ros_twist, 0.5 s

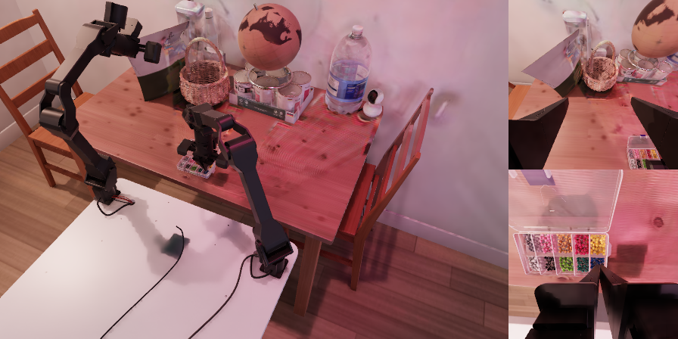R 241 63 35, 0 4 -100, 6 -100 -4, 0. L 356 326 355, 78 4 -63, 7 -100 2, 86. Camera -538 -499 1019, 62 30 -72, 43 -90 0

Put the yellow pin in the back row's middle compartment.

right_twist: {linear: {x: 0.010, y: 0.000, z: -0.010}, angular: {x: 0.00, y: 0.00, z: 0.00}}
right_gripper: {position: 0.000}
left_twist: {linear: {x: 0.000, y: 0.000, z: 0.000}, angular: {x: 0.00, y: 0.00, z: 0.00}}
left_gripper: {position: 0.086}
